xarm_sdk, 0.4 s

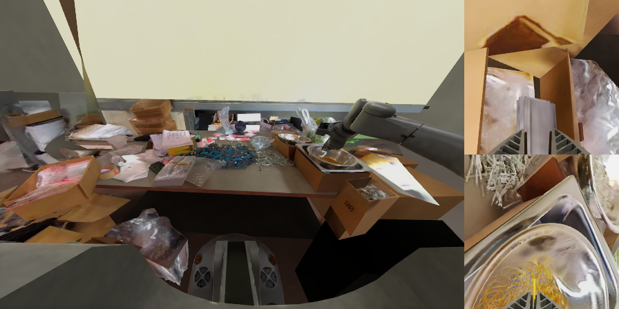R 415 -494 224, 63 -23 -74, 60 -46 65, 1. L -14 593 -24, 38 42 -82, 92 -24 31, 18. Base. Camera -236 23 564, 86 0 -51, 0 -100 0
right.set_servo_cartesian([415.3, -493.6, 223.5, 138.7, -8.6, 60.3])
right.set_gripper_position(10)
left.set_servo_cartesian([-14.4, 592.8, -23.8, 159.5, -28.3, 85.6])
left.set_gripper_position(127)
base.move(0.0, 0.0, 0.0)

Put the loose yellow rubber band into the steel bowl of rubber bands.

right.set_servo_cartesian([418.0, -543.6, 208.9, 145.3, -8.9, 54.2])
right.set_gripper_position(11)
left.set_servo_cartesian([-14.4, 592.6, -23.9, 159.5, -28.3, 85.6])
left.set_gripper_position(145)
base.move(-0.1, 0.1, 0.0)
